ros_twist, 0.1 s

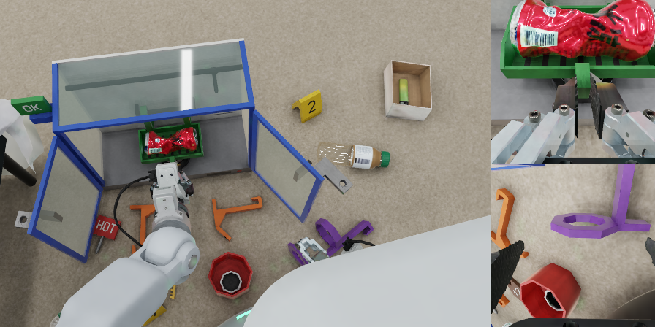R 244 -110 86, 42 19 -89, -82 -35 -46, 100. L 541 125 83, 82 -11 -56, -12 -99 0, 12. Camera 103 66 1172, 34 -9 -94, -25 -97 0

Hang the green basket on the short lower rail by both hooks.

right_twist: {linear: {x: 0.000, y: 0.000, z: 0.000}, angular: {x: 0.00, y: 0.00, z: 0.00}}
right_gripper: {position: 0.101}
left_twist: {linear: {x: 0.012, y: 0.013, z: 0.010}, angular: {x: 0.00, y: 0.00, z: 0.05}}
left_gripper: {position: 0.000}
